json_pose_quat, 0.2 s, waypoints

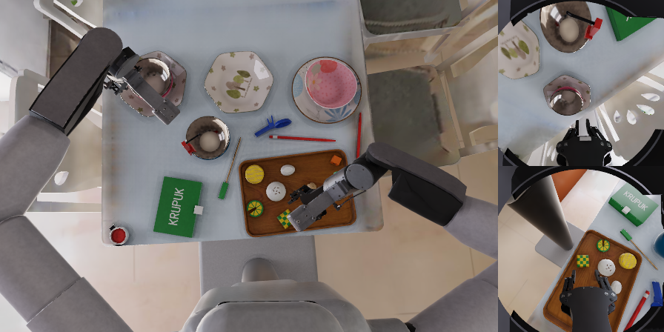R 226 -106 72, -25 43 -86, 85 52 2, 48. L 562 306 158, 20 20 -96, -71 70 0, 18. Camera 201 25 1012, 15 -1 -99, -6 -100 0
{"right": {"position": [0.226, -0.106, 0.072], "rotation": [0.223, -0.469, -0.844, -0.133], "gripper": 0.048}, "left": {"position": [0.562, 0.306, 0.158], "rotation": [0.132, -0.381, 0.914, 0.053], "gripper": 0.018}}

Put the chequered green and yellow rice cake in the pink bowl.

{"right": {"position": [0.219, -0.098, 0.060], "rotation": [0.227, -0.463, -0.847, -0.129]}, "left": {"position": [0.563, 0.307, 0.158], "rotation": [0.135, -0.378, 0.915, 0.052]}}
